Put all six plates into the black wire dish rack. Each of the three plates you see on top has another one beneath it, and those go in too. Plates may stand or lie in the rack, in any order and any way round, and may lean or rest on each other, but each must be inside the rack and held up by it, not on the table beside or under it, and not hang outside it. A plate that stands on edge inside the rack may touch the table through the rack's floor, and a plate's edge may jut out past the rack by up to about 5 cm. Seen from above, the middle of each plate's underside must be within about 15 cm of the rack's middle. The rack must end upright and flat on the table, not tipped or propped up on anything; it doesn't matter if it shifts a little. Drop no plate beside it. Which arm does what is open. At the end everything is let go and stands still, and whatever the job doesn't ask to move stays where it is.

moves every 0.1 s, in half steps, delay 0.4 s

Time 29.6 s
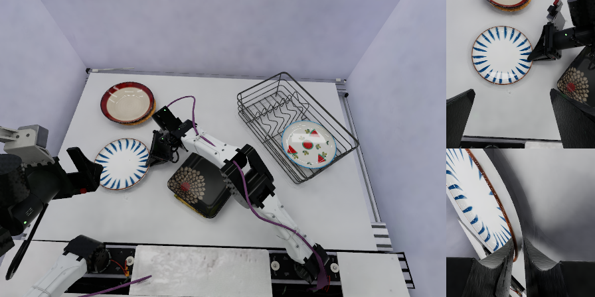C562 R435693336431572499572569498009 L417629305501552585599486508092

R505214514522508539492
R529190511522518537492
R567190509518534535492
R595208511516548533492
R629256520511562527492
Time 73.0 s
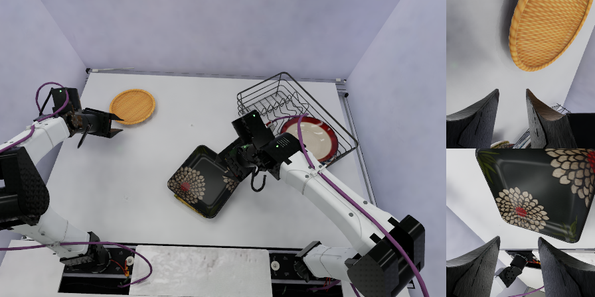C562 R500657319462587532561549438043 L409681369514580558518440578032

R463424558533504524500 L494500504
R463424558533504524500 L494502502
R463424558533504524500 L494504502
R463424558533504524500 L494504500
R463424558533504524500 L494504500
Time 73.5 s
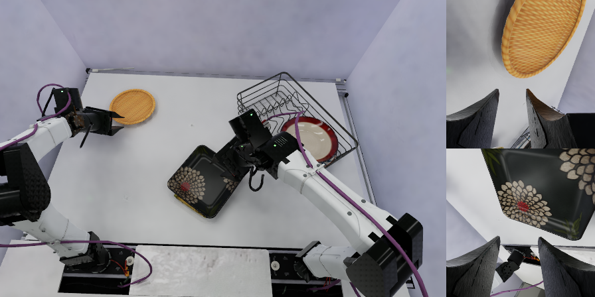C562 R499657318461586532562550440043 L408680372514578561516438576032

R465424558533504524500 L494504500
R465428556531504525500 L494504500
R470440550527504521500 L494504500
R476452541523504519500 L494504500
R478454539523504517500 L494504500
R478454539523504517500 L494504500
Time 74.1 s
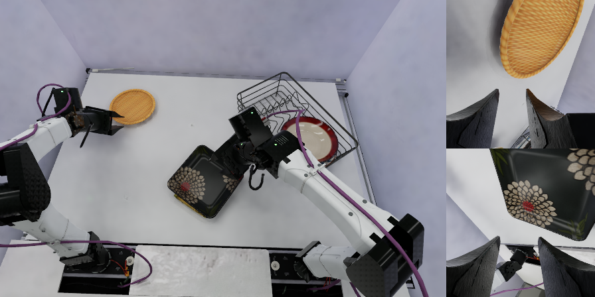C562 R498654320459584534561554442043 L408680372514578561516437576032

R478454539523504517500 L494504500
R478454537521504517500 L494504500
R478454537521504517500 L494504500
R478456537521504517500 L496502500
R478454537521504517500
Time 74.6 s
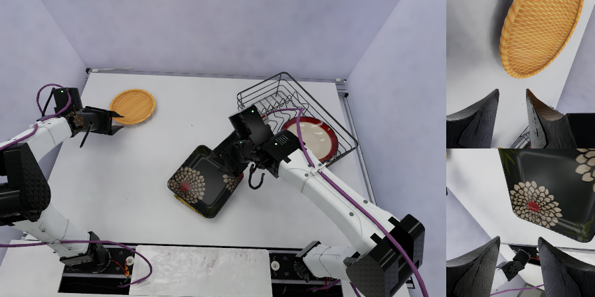C562 R497653321458583536561555443043 L408680372514578561515437576032

R478454537521504517500
R478456537521504517500
R478456537521504517500
R478456537521504517500
R500500500500500500500 L500500500
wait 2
R494494508
R491490514508500506500
R491488514508500506500
